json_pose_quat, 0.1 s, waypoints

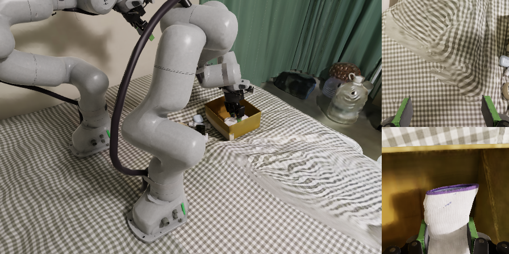R 543 -129 57, 3 -30 -95, -25 -93 28, 49. L 355 310 414, 51 1 -86, -4 -100 -4, 87. Camera -293 -703 808, 53 58 -63, 74 -68 -1
{"right": {"position": [0.543, -0.129, 0.057], "rotation": [0.147, 0.981, -0.124, 0.036], "gripper": 0.049}, "left": {"position": [0.355, 0.310, 0.414], "rotation": [0.014, -0.964, 0.024, -0.263], "gripper": 0.087}}

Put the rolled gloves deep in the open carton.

{"right": {"position": [0.547, -0.129, 0.050], "rotation": [0.145, 0.981, -0.124, 0.038], "gripper": 0.010}}
